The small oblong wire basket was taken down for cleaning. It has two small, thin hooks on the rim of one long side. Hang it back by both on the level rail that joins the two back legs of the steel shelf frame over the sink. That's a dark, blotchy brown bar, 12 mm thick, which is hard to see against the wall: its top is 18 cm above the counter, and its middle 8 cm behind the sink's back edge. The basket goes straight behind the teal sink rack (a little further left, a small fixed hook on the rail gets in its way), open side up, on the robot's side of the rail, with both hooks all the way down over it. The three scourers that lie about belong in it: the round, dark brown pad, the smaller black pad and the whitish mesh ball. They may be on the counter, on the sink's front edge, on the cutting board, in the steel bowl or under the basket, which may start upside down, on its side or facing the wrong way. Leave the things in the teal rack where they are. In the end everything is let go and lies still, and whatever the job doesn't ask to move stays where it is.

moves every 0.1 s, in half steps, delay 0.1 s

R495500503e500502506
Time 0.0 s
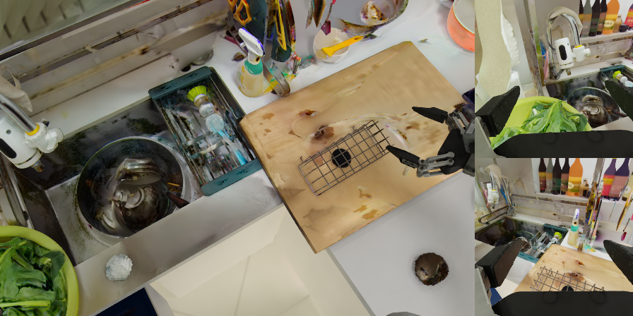C565 R571661342423524558560499580101e636682219 L392662269477528593597498524101e434672116

R478500510503494503500e504508522
R450498521505488506500e507516546
R426498530508482507500e510522572
R406494535510476507500e510524593
R387490537510472507500e509520611
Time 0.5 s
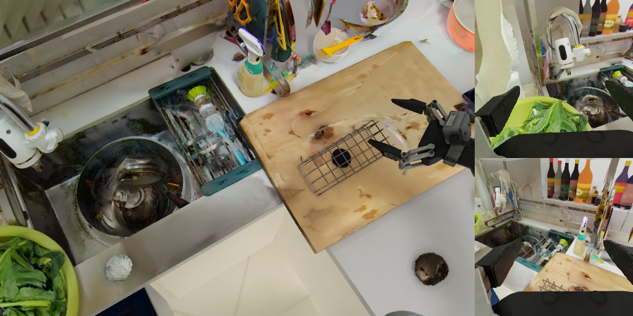C565 R560660347417519552552498585101e637685228 L392662269477528593597498524101e434672116

R371484534513470506500e506512625
R358482527516470503500e500500632
R353482519518470497500e497484635
R352482512519470493500e494466638
R362484507522472490500e492448631
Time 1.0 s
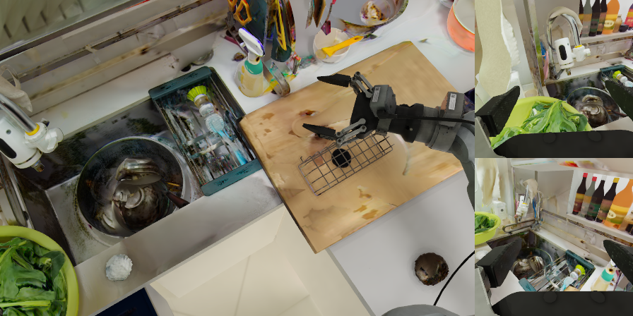C565 R523656353405513528526484595101e638682261 L392662269477528593597498524101e434672116

R377490505524476484500e490432618
R394498506523480480500e488418603
R416502510523486480500e489408584
R439506515523492478500e492404562
R460510521521496477500e493404546
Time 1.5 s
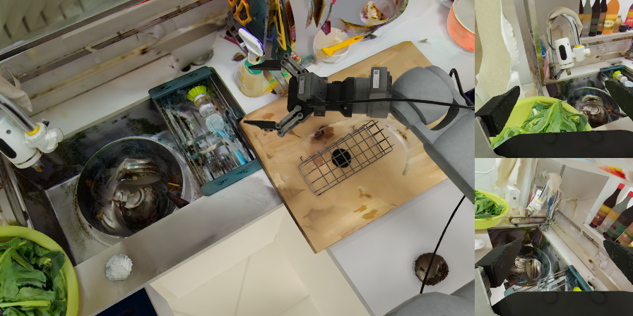C565 R499655355404522517508464593101e636666285 L392662269477528593597498524101e434672116

R477506527521498479500e493408529
R493508531518500482500e495420515
R503506530515502486500e496438507
R507506525510504488500e498456501
R507500517508504494500e501470498
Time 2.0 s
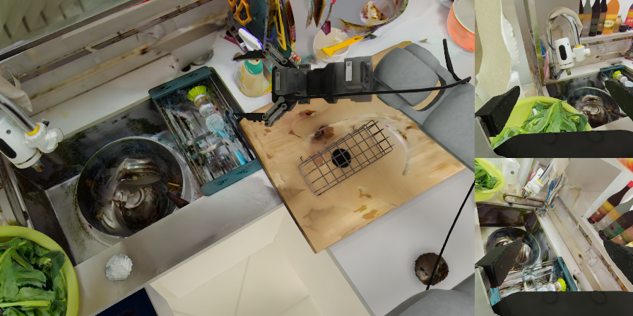C565 R495657361409535521500449586101e635646291 L392662269477528593597498524101e434672116

R503496509e501486498
hold
hold
hold
hold
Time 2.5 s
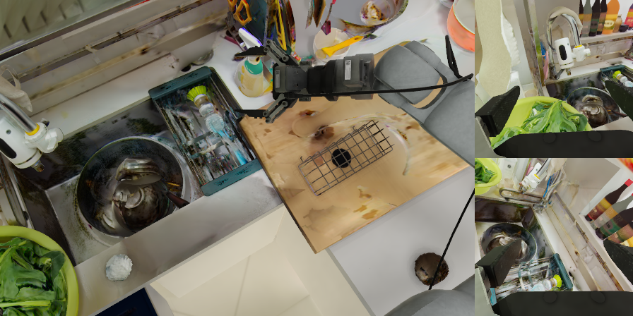C565 R496656362409535522500448585101e635643291 L392662269477528593597498524101e434672116

R500502500e500498500
R499510498e500494500
R496520493499498498500e500488500
R494530486497498495500e498482499
R494538484495498494500e499478498
R496548480495498494500e499474496
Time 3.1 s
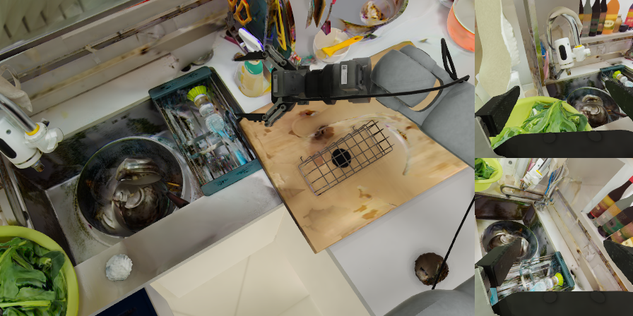C565 R495662361410538521499448586101e635640290 L392662269477528593597498524101e434672116

R498556479493498494500e500470494
R503564476493500494500e501466490
R511568476492502493500e502462486
R520572475489502495500e501460482
R528572477489506495500e502458478
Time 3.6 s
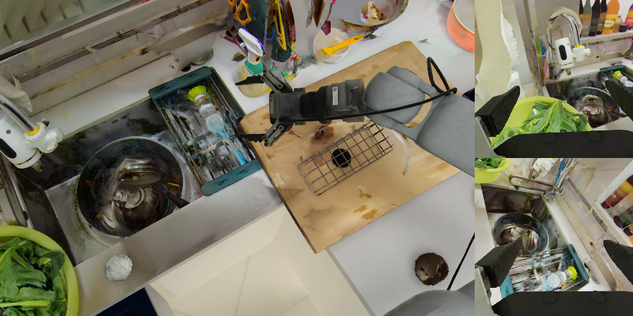C565 R497676356412543520497453588101e635631287 L392662269477528593597498524101e434672116

R538576478489510495500e504458474
R547572476489510497500e503458468
R558572480486514498500e505458464
R568568483485520500500e506460460
R573564480485522500500e505462456
